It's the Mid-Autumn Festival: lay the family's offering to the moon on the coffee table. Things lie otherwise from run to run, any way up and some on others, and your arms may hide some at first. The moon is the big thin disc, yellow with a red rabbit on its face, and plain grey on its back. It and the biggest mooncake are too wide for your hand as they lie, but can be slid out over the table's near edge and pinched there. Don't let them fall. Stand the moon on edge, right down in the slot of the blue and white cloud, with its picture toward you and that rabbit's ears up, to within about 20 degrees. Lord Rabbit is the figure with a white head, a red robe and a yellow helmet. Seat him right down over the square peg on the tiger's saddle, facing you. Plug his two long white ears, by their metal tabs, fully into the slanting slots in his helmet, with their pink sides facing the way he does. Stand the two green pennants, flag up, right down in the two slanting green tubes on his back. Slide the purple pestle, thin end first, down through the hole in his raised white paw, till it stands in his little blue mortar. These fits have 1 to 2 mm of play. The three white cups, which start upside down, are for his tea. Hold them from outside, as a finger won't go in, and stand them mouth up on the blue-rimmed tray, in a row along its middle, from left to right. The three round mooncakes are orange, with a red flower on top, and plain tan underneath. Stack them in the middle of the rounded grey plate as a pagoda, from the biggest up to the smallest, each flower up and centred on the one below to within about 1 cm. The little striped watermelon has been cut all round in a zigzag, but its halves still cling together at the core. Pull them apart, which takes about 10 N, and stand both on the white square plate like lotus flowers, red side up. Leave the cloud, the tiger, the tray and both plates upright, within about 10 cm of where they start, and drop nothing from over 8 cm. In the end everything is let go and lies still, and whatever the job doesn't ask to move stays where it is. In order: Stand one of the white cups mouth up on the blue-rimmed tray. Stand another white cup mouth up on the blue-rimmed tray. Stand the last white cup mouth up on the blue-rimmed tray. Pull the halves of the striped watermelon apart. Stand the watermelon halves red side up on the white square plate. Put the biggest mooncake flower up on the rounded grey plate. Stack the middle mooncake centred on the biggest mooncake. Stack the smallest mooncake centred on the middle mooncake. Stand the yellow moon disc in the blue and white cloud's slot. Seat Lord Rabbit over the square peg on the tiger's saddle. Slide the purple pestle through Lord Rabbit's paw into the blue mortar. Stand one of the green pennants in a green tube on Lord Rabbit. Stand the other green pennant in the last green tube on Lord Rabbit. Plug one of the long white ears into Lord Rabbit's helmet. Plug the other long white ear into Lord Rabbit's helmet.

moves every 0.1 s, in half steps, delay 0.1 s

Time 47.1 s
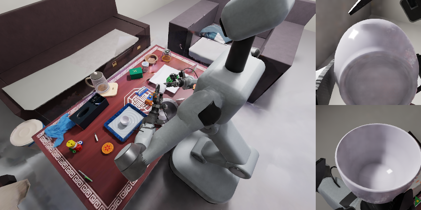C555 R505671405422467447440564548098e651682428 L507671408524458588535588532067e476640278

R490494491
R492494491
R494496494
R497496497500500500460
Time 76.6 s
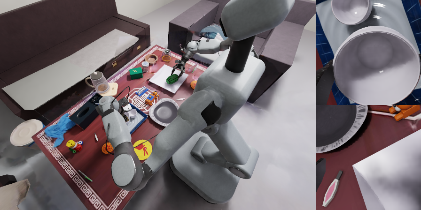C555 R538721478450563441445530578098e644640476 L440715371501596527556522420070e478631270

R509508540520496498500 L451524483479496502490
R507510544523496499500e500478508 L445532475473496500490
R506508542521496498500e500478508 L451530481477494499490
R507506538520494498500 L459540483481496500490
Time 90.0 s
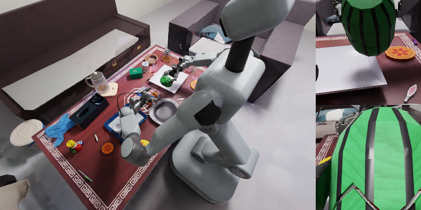C555 R513695438433507426427506568080e642657468 L502701424568509573574496432098e478657292

R493484487496500507490 L514500510504498495500
R493486489496500505490 L512498510504498495500
R494488492496498505490 L510500507504498495500
R495486490496498505490 L510500507504500495500
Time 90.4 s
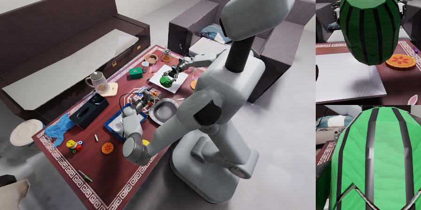C555 R512693435433502426426506567080e642659467 L505700426567504574574495433098e479659293

R494486494496500505490 L510500507
R494486492 L510500507503498497500
R496490492 L507502504
R497492495 L506502502
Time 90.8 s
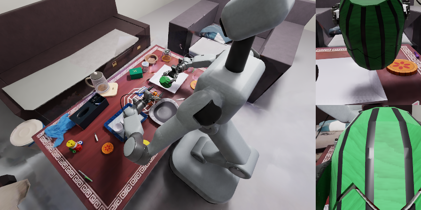C555 R512692434433500426426506567080e641659466 L506700427567501575574495433098e480660294

R498494499
R498494499
R498494499
R498496499
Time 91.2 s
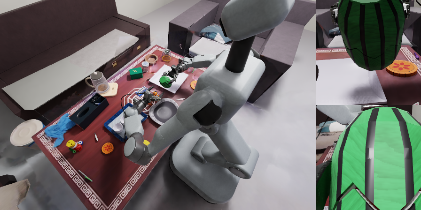C555 R512691434433500426426506567080e641659466 L506700427567501575575495434098e480661294

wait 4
L516502522
L533506542
L547504550501504498500
L541502544
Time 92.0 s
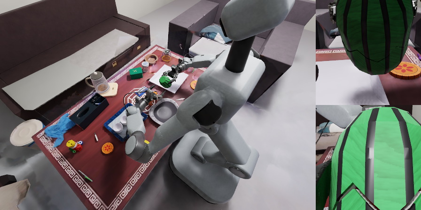C555 R512691434433500426426506567080e641659466 L512701434567500574574494433098e481664298

L529504536
L523504526e511518518
L520504523e512518514
L517500520
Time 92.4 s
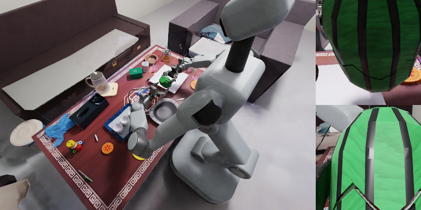C555 R512691434433500426426506567080e641659466 L517701441567500574574494433098e483667303

L514500517
L509502511
L510502507
L508502507
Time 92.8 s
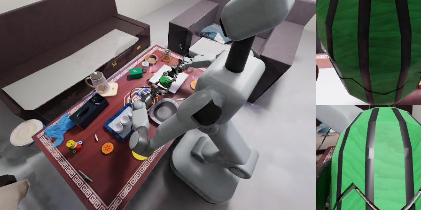C555 R512691434433500426426506567080e641659466 L519701443567500574574494433098e484669305

L510502507
L512500510
L512500510
L507500504500502500465
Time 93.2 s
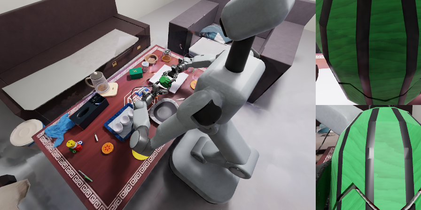C555 R512691434433500426426506567080e641659466 L521701445567500574574494433098e484669306

L504500501500502500465
L500502500500500500474
L497500501500500500484
L497500501500500500484
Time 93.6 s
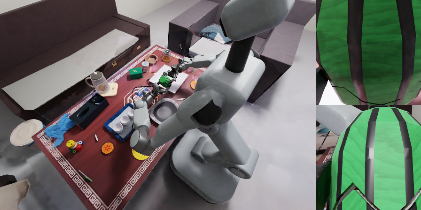C555 R511691434433500426426505567080e641659466 L521701445568500574574494433080e484670306

L497500501499500502484
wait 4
R501500496 L500502500
R499498496 L499504502
R499494496 L501506503
R497492495 L503508503
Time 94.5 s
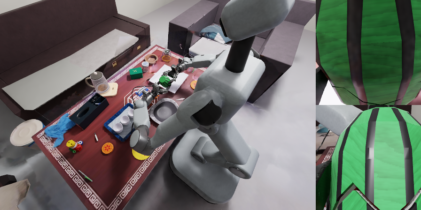C555 R511691435433500426426506567080e641659467 L521701446567500574574495433080e484670307

R497488491 L505512504
R495484488 L507514504
R497488491 L506510502
R497494497 L506508502
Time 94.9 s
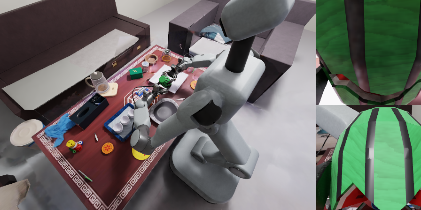C555 R511689433433499425425505566080e641659467 L521703446567501574574495433080e484670308

R496494501 L510508501
R496492501 L510506501
R495494503 L510506501
R495496503 L510506501
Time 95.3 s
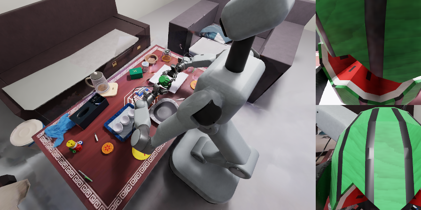C555 R510687432434499425425505566080e641659467 L522705447567501574574495433080e485671308

R497498503 L511502499
R498500506 L507500498
R498502508 L507500498
R498502508 L507498498
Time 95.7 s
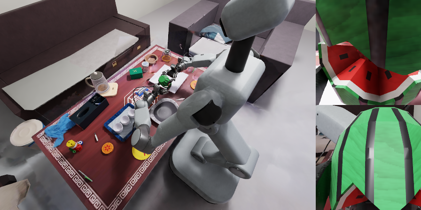C555 R510687431434499425425505566080e641659467 L522705447567501574574495433080e485671309

R498502506 L509498497
R498502506 L508498496
R499502504 L505500497
hold
hold
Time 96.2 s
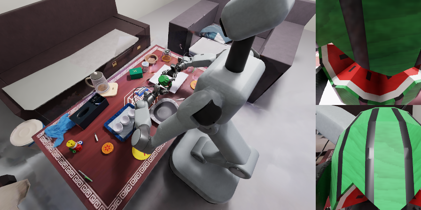C555 R510687432433500426426505567080e641659467 L523705447567500574574495433080e485671309

hold
L494506494
L488512486
L483516482
L479518481
R511490512 L477518480
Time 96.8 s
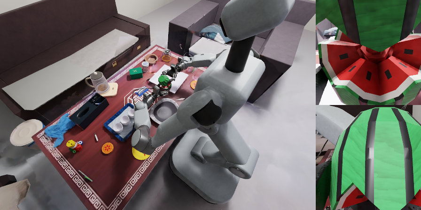C555 R510687432433500426426505567080e641658467 L521708444568500573573495432080e485671308

R520480525 L475520480
R530474539502500501490 L470524474
R533472542506498500490 L468526469
R528490546520496496490 L464532468e513508485
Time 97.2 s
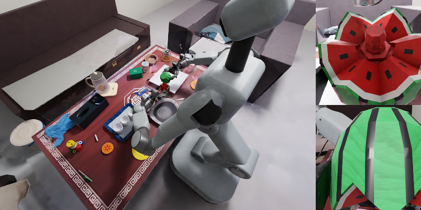C555 R515683439434501425425505566080e644654469 L517712438568500573573495432080e486672306

R519508546531494495490 L464532466e516512488
R513518540535494494490 L474518482
R509522538535494494490 L487506496
R510522536535492494490 L493498502
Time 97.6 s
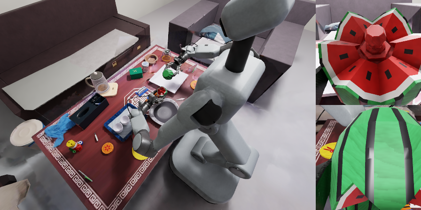C555 R518687448437523426423492563080e645648472 L513716434568500574573495432080e488673304

R510524535538492493490 L496498501
R510524536538494493490 L496498501
R508522534535492494490
R509524532535492494490
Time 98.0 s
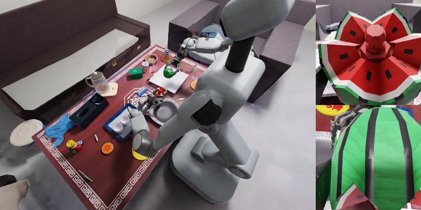C555 R520693457443546432419480555080e644643475 L513716434568500574574495433080e488673304

R511524533535492494490 Le511508497
R511524533535494494490 Le511510497
R509524532536494492490e501472511
R509524532536492492490e499474510
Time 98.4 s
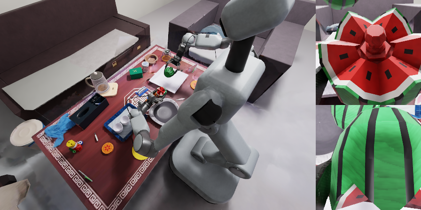C555 R523699465449566445415471544080e644639477 L512716434567500574574495433080e489674304

R509524532537492495490
R511526531535492494490
R512526529536492492490
R510524530536492492490
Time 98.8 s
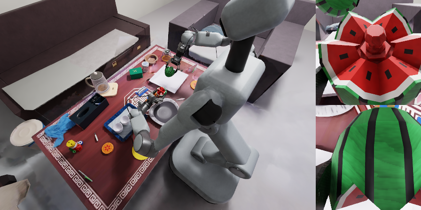C555 R525705473455582464412465531080e644636478 L512716434567500574574495433080e489674304

R510524530535492494490
R510526530535492494490
R510526528536492492490
R508526528536492492490
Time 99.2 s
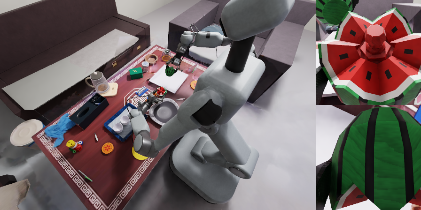C555 R527710482461591486408463516080e644634479 L512716434567500574574495433080e489674304

R508526528535490494490
R509526526533490494490
R511528526534492492490 Le509508499
R509528526536492492490 Le509508499
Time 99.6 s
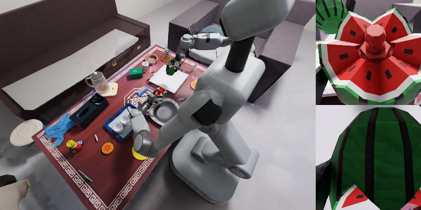C555 R529715491466594509406466502080e643635479 L512716434568501574573495432080e489674304

R509528526536492492490
R509530524534492492490
R511532524534492492490
R513532525534492492490
